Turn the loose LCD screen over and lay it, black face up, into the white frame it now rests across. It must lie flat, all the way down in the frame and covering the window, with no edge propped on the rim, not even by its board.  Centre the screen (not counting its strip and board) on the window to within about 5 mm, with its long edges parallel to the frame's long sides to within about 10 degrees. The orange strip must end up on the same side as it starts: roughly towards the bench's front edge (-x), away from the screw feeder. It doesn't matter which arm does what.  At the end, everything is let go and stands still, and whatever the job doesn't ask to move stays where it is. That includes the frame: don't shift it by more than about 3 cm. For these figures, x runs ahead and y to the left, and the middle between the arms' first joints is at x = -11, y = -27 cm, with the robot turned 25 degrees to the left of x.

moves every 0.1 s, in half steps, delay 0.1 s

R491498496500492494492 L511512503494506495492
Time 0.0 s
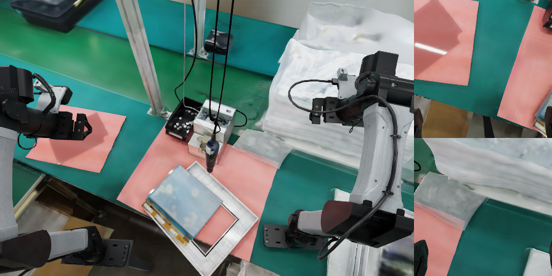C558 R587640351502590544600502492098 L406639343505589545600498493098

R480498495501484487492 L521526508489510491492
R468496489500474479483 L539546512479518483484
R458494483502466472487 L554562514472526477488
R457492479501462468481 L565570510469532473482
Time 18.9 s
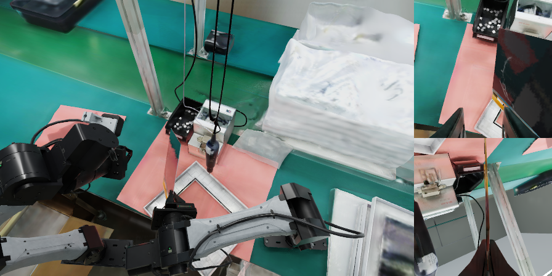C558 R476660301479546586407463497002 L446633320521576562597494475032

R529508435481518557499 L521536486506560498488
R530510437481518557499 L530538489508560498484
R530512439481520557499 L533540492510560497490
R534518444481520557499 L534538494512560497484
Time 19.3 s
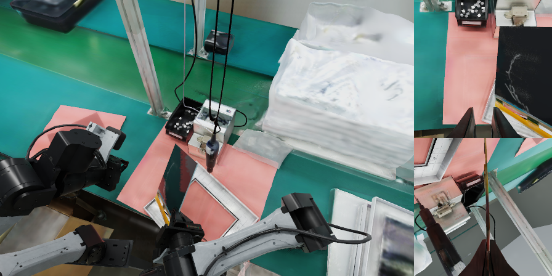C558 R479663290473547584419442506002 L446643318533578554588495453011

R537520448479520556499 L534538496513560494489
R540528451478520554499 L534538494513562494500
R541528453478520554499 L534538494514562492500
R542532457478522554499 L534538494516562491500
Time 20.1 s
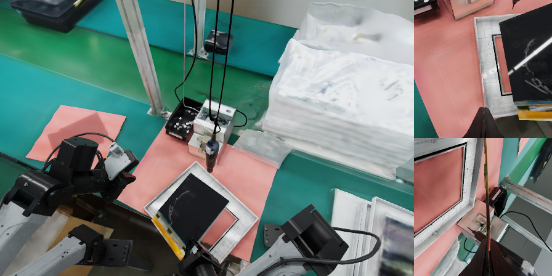C558 R489675276465546582450417526002 L447663316552578535560496420000

R525526486486514529499 L531538485519558480500
R516514491488512522499 L528518488520548482500
R511508495492508517499 L526510488517542480500
R508504498495506510499 L524508491517536480500
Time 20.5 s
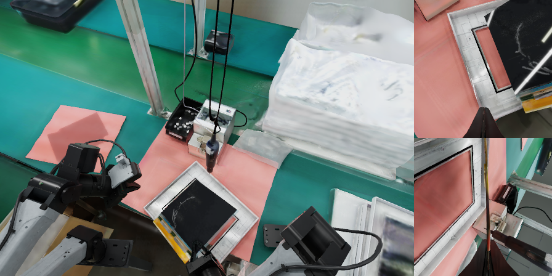C558 R492678275465547581463414534002 L449672313562575523539496408000

R508504500498504507499 L520512490513532482500
R508504500 L518510491512528484500
R509504502 L517502493510524485500
R507504504 L517502493510520485500
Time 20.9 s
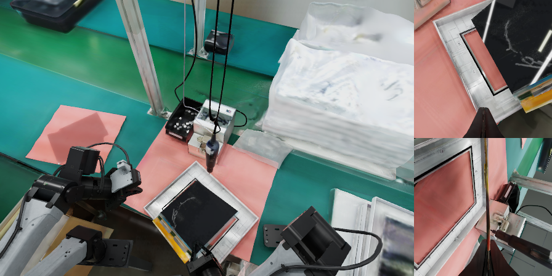C558 R492679275465547581465413535002 L450675312567572519530498405000

R507502508499504502499 L515504494508518485500
R506500513499506502499 L514506492506518486500
R504500515499506502499 L513504494506516486500
R506500513499506502499 L513500496504514486500
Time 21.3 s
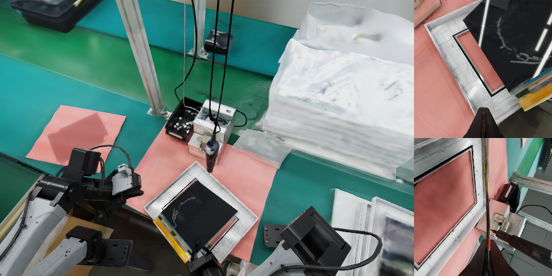C558 R492679275465547581465413536002 L450678310569570516523499403000

R505500509 L512494497504510486500
R507500504 L512490499505508488500
R507498502 L510490499505506488500
R507500502 L510492499503506489500
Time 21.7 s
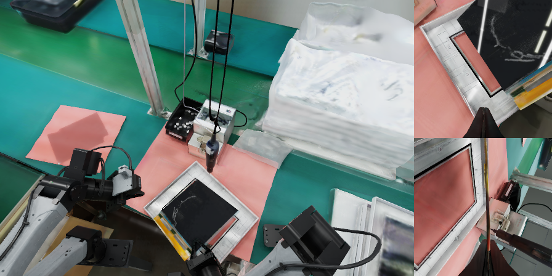C558 R492679276466547581466413536002 L451678310570569514521499402000

R507498502 L510492497501506489500
R507500502 L510490497501504489500
R507500502 L510490497501504489500
R507498502 L510490497501504489500
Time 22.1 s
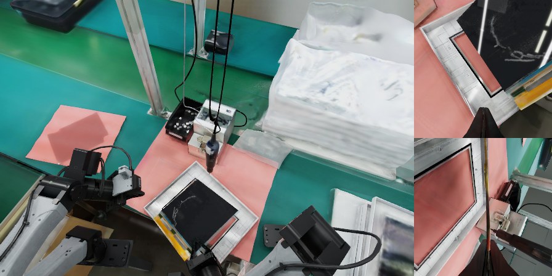C558 R492679276466547581466413536002 L451678310571569514520500402000

R507498502 L510492497501504489500
R507500502 L510490497501504489500
R507500502 L510490497501504489500
R507500502 L510492497501504489500
R507498502 L510492497501504489500
R507498502 L510492497501504489500
R507500502 L510492499501504489500
R507498502 L510490499501504489500
R507498502 L508492500502504491500
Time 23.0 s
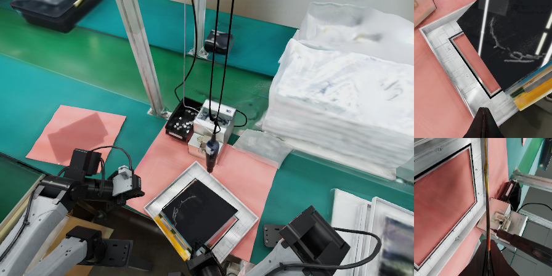C558 R492679276466547581467413537002 L451678310571569514520500402000

R507498502 L506492498502504491500
R507498502 L506492500502502493500
R507498502 L506492498502502493500
R505498503 L508494498500504494500
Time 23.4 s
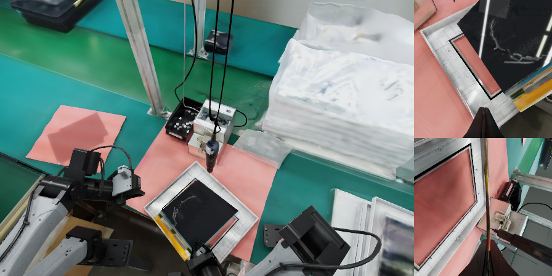C558 R492679276466547581467413537002 L451678310572568514520500402000

R506498505 L508494498500504494500
R505498503 L508496498500504494500
R505498503 L508494498500504494500
R502498501 L508494498500502494500
R502498501 L508494498500502494500
R504500505 L511500501501512496500
R505504509501498502499 L516508504502522499500
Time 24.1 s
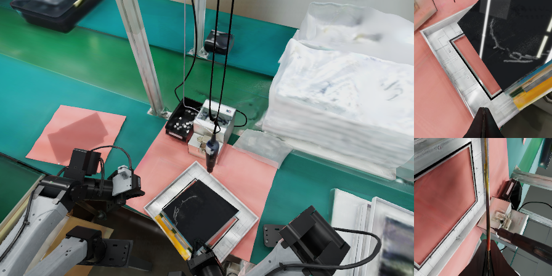C558 R493680276467547582467413537002 L451678310572568514519500402000

R506508513 L521516508502534501500
R502508514500496506499 L527516513507544504500
R498506513500494508499 L528510517513550502500
R495506512500492508499 L528510519517552501500
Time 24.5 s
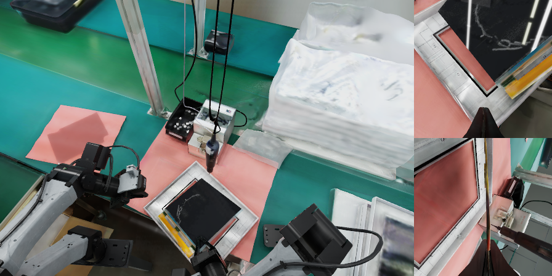C558 R495682279467547582466413536002 L454685311569572497502494400000

R491504511503492510499 L528512517517550501500
R489504512503492510499 L527516515516552504500
R487504512503492512499 L525522516514550506500
R486506510505492511499 L523526516512550507500
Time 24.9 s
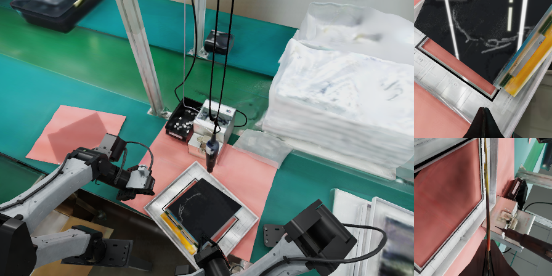C558 R496686281465548581465413536002 L458689314565574484477498403000

R484506509505492511499 L520532513513550509500
R483506507505494511499 L520534511511550509500
R483508505505494511499 L519538507509550510500
R482506503503496512499 L518542505507550510500
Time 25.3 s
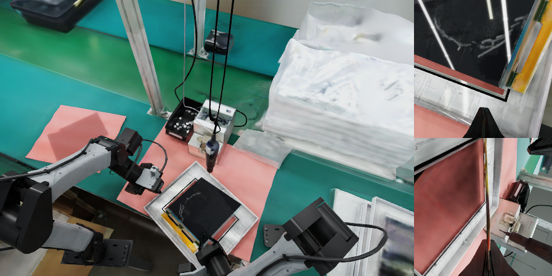C558 R496689282463547580465413535002 L462694316557578474457501410000

R482504503505496509499 L517546501505546511500
R484502503505496509499 L513544496503540510500
R486500502504496507499 L511538495502532508500
R488500501504496507499 L507528496502524506500
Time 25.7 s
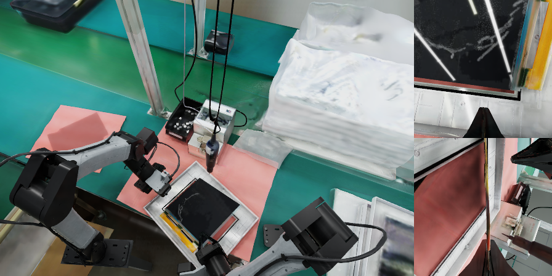C558 R496691282461546580467412535002 L465703317545581463437500422000

R487500499504498505499 L506522498501518504500
R487500499504498505499 L506518498501512504500
R489500499 L505518496501510502500
R489500499504498505499 L507518494499508502500
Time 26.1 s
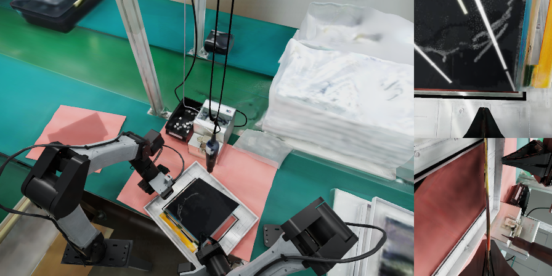C558 R496691282461546580467412534002 L466706317542583462432500427000

R490502501 L506520492499508502500
R490502501 L504520493497506503500
R490502501 L502516491497506503500
R489502499 L500512492497504503500
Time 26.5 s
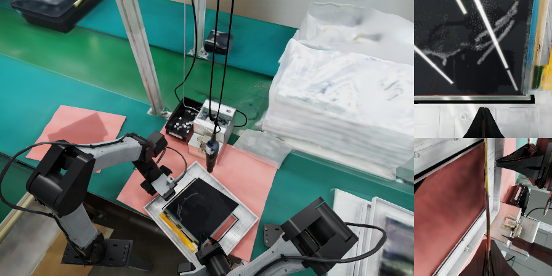C558 R496691282461546580467412534002 L468708317541583462430501428000

R489500499 L499508490497504503500
R490500501 L497504488494502502500
R490502501 L497504488494502502500
R490502501 L494504487492502502500
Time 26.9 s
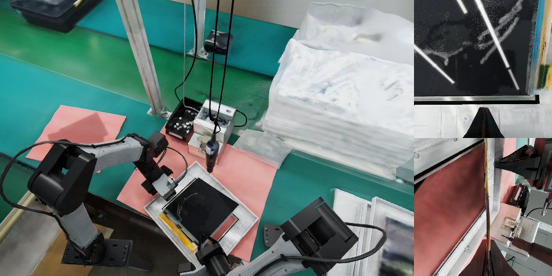C558 R495691282460545580468412534002 L468709318540583462430502429000

R490502501 L496504487492502502500
R490500501 L494504487493502504500
R492500500 L494504487493502504500
R492500500 L494504487492502502500
R494500500 L496504487492502502500
R494500500 L496504487492502502500
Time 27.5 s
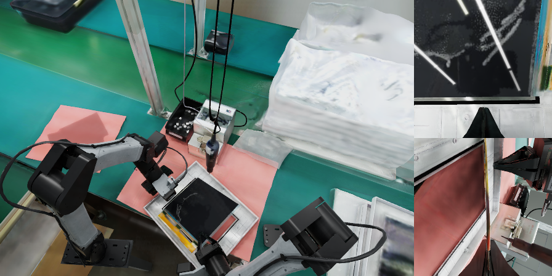C558 R495691282460545580468412534002 L468709318540583462430502429000

R494502500 L496504487493502504500
R494502500 L494504487493502504500
R494502500 L494504487493502504500
R494502500 L494504487492502502500
R494500500 L496504487492502502500
R494500500 L496504487493502504500
R496498501 L496504487492502502500
L496504487492502502500
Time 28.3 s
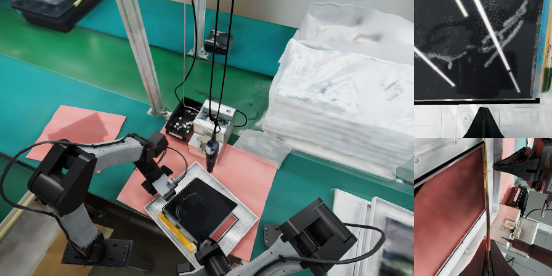C558 R495691282460545580468411534002 L468709318540583462430502429000

L496504487493502504500
L496504487493502504500
L496504487492502502500
L495504489492502502500
L494504487493500504500
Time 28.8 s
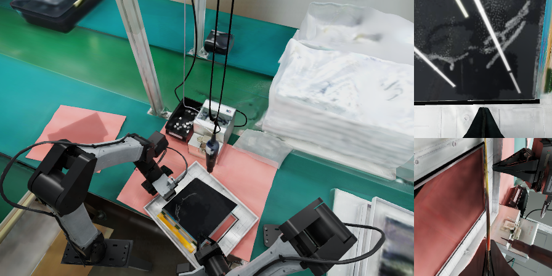C558 R494691282459544580469411534002 L468709318540583462429502429000

L496504487493500504500
L497502488492500502500
L495502489492500502500
L497502488492502502500
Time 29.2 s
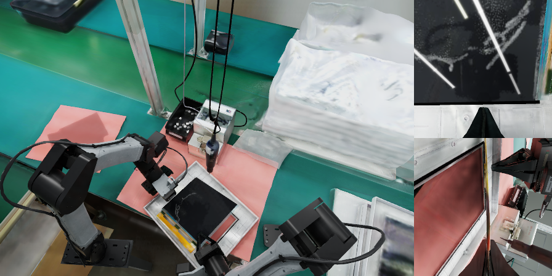C558 R494691282459544580469411533002 L468709318540583462429502429000

L496502487493500504500
L496502487493502504500
L497516484492500502500
L498530480492500502500
L498540480493500504500
L496542480493500504500
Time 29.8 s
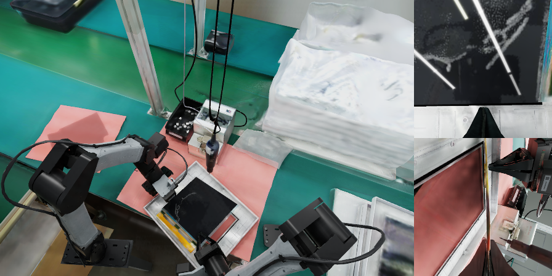C558 R494691282459544580469411533002 L468712317540583462429502429000

R501504498496500495514 L499530488495500504500
R503508495493500492508 L496530487493500504500
R508518491488500487517 L494530485493500506500
R511528487481500485510 L494530485493500506500
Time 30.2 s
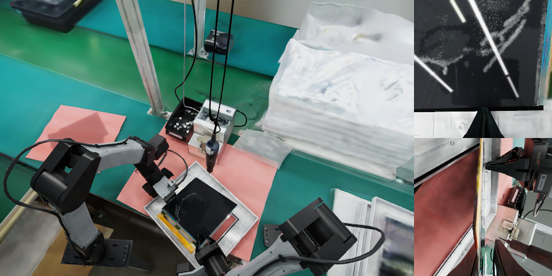C558 R494691283459544580467411532014 L468712316541583462429503429000

R517548480473502479514 L494530485493500506500
R522562475468502474507 L492530486493500506500
R518554476471502479500 L492530486494500508500
R518558476473502479500 L492530486494500508500
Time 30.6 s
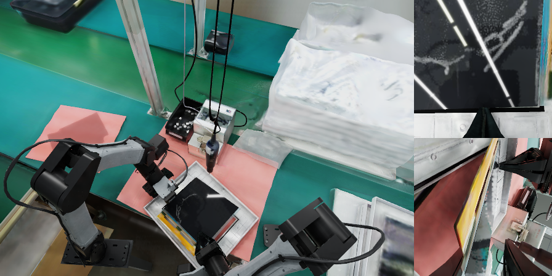C558 R496695281463551577461416537027 L469712316542582462429503429000

R517556479474502481500 L492530486494500508500
R515558479474502481500 L492530486494500508500
R513550482477502484500 L492530486494500508500
R511544480477502486500 L492530486494500508500
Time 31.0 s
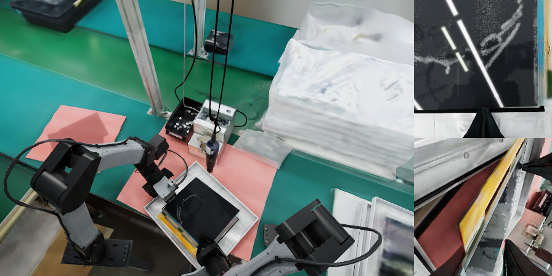C558 R497700280467559574455421543027 L469712316542582462429503429000

R509540481480502487500 L492530486494500508500
R509540481480502487500 L492530486494500508500
R510540483480502487500 L492530486494500508500
R510538483480502489500 L492530486494500508500
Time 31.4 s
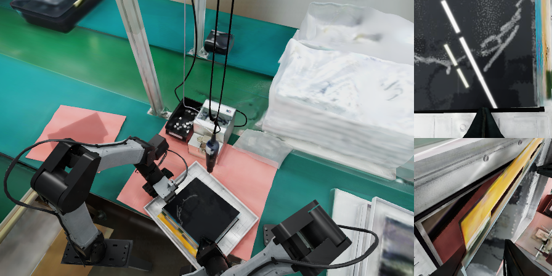C558 R498704280470563571452425546027 L469712316542582462429503429000

R510534483482502489500 L492530486494500508500
R508528483483502492500 L492530486494500508500
R506522484485502492500 L492530486494500508500
R506518486486502494500 L492530486494500508500
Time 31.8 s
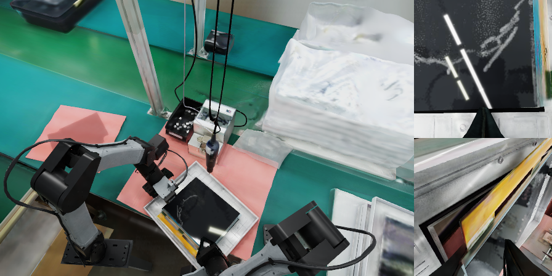C558 R498706279472566570451428548027 L469712316542582462429503429000

R506518486486502496500 L492530486494500508500
R504516486486502496500 L492530486494500508500
R504516486488502495500 L492530486494500508500
R504516486488502495500 L492530486494500508500
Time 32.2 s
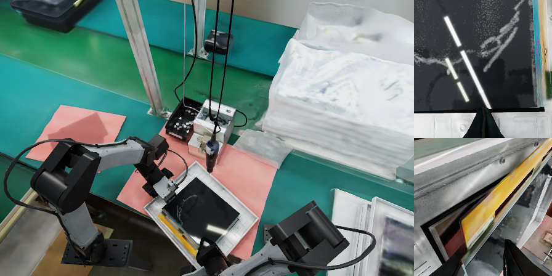C558 R498706279472566570451428548027 L469712316542582462429503429000

R504516486488502495500 L492530486494500508500
R506516486488502495500 L492530486494500508500
R504516486488502495500 L492530486494500508500
R504516486488502495500 L492530486494500508500
R504516486488502495500 L492530486494500508500
R504516486488502495500 L492530486494500508500
R504514486486502496500 L492530486494500508500
R504512486489502497500 L492530486494500508500
R501508489491502498500 L492530486494500508500
R502506491493500498500 L492530486494500508500
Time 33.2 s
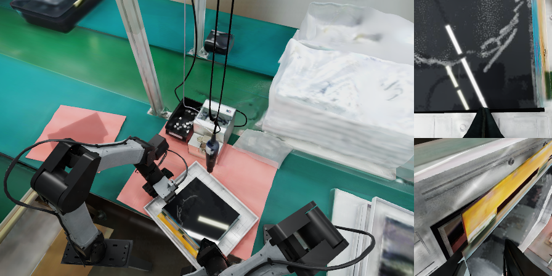C558 R499708278473568568450430551027 L469712316542582462429503429000

R500504492494500500500 L492530486494500508500
R500504492 L492530486494500508500
R500504494 L492530486494500508500
R500504494 L492530486494500508500
R500504494 L492530486494500508500
R502504493 L492530486494500508500
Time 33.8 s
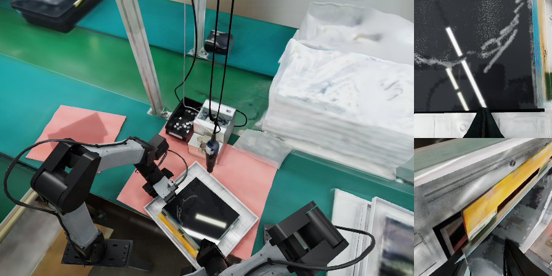C558 R499708278473569567450430551027 L469712316542582462429503429000

R502504493 L492530486494500508500
R502504493 L492530486494500508500
R505504490 L492530486494500508500
R511506487 L492530486494500508500
R516504483 L492530486494500508500
R520504482 L492530486494500508500
R523502479 L492530486494500508500
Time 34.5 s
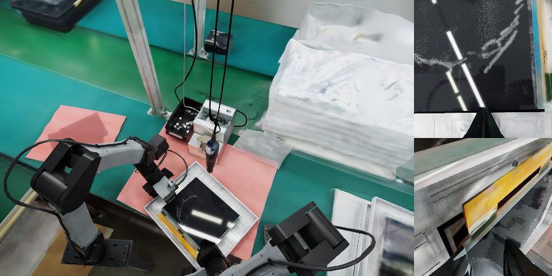C558 R499708277473569567450431552027 L469712316542582462429503429000

R525502480 L492530486494500508500
R523500487 L492530486494500508500
R520498490 L492530486494500508500
R517486493496504495500 L487512491494500508500
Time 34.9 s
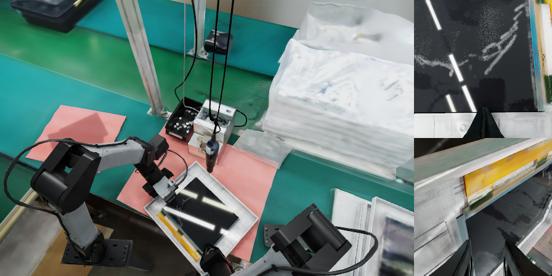C558 R501708275472569566450431552027 L469712316542582462429503429000

R516472491491504492500 L480494495494500508500
R516444485489502491518 L473460508490502503520
R516416477485502492518 L465424516487502499520
R518406476486502494525 L462400521484502494534
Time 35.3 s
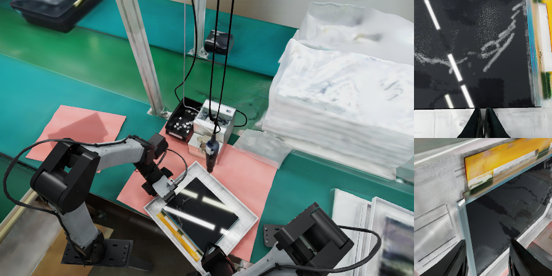C558 R503704274476571566448433553040 L467710318542582461429503429012

R525408478489500491516 L461392509481502493521
R528442488495500489508 L472420483480504495511
R526468495497502490500 L483446470482504497500
R520486498498502494500 L492466465484504496500
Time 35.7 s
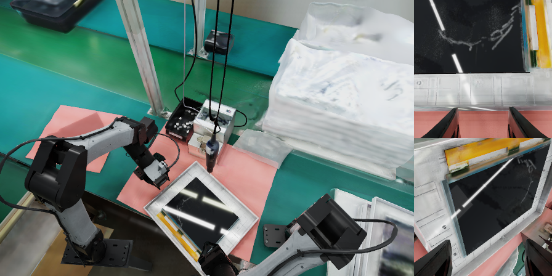C558 R504693271477574563447436556059 L463699325543581460430502429040

R513490496 L499474473486502496500
R508490493 L500476479490500495500
R506490492 L501476483490500495500
R506492492 L502478485493500496500
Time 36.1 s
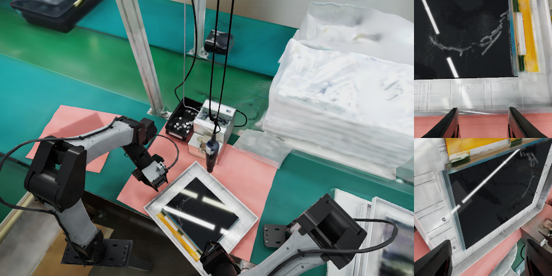C558 R505692272479574564445437555059 L462698323542580457428500430040

R506492492494502500500 L502478485493500496500
R506490492494502502500 L502478487493498496500
R506490492494502502500 L502478487493498496500
R505490490 L502478487493498496500
R504490491 L502478487493498496500
R504490491 L502478487493498496500
R504492491 L503480489493500496500
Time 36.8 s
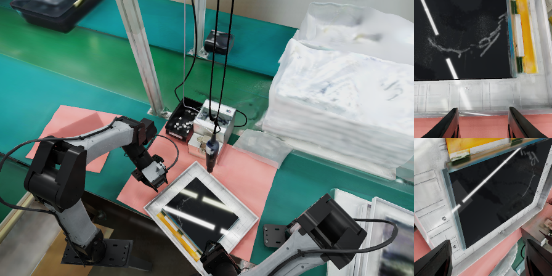C558 R505692272479574564445437555059 L462697322542579456429499430040

R504490491 L502484493
R504490491 L501490498
R504492491 L501496498
R504490491 L499496498
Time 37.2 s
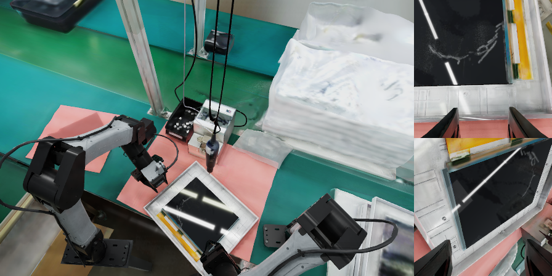C558 R505692272479574564445437555059 L462695321543578454429498430040

R504490491
R504492491
R504490491
R504490491
R504492491
R504490491
R504490491
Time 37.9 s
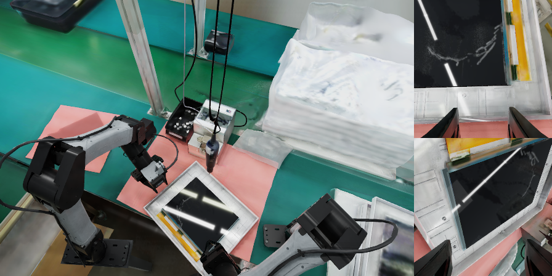C558 R506692272479574564445437555059 L462695321543577454428499430040

R504490491
R504490491
R504492491
R504490491
R502492493
R501492496
R499494496
